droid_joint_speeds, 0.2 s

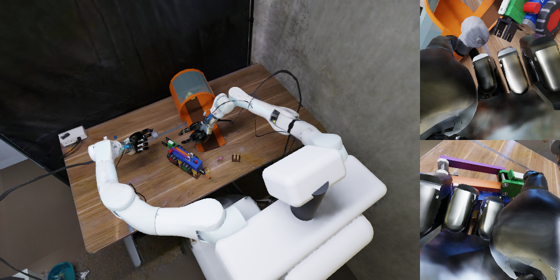R joints 0 -23 -54 -59 134 -66 -48, 567 95 176, 30 95 -12, 28 3 96, 45, tips 32 -130 246, 35 -186 246, 32 -137 143, 51 -142 133, 63 -143 118. L joints -19 55 84 -61 -84 48 -33, 650 222 222, 7 -100 -4, 14 5 -99, 20, tips -40 151 233, -40 180 233, -17 148 143, 1 156 132, 19 160 122. Camera -127 333 1249, 48 -28 -83, -50 -86 0

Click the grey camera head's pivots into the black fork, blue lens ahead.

[0.00, 0.00, 0.00, 0.00, 0.00, 0.00, 0.00, 0.49, 0.000, 0.000, 0.000, 0.000, 0.000, 0.000, 0.000, 0.000, 0.000, 0.000, 0.000, 0.000, 0.000, 0.000, 0.000, 0.43, -0.13, -0.38, 0.04, -1.27, 0.17, 1.44, 1.00, 0.000, 0.000, 0.000, 0.000, 0.000, 0.000, 0.000, 0.000, 0.000, 0.000, 0.000, 0.000, 0.000, 0.000, 0.000]
